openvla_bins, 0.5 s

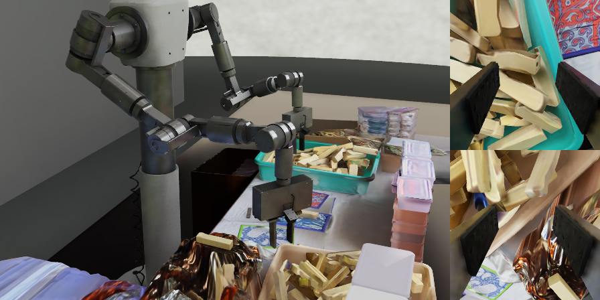R 156 248 1383, 1 94 35, -88 18 -45, 47. L 319 -3 2185, 6 96 29, -67 25 -70, 49. Base. Camera 910, 0 -94 -34

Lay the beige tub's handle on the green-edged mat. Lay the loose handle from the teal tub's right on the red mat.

128 128 128 128 128 128 124 128 128 128 128 128 128 132 148 129 128
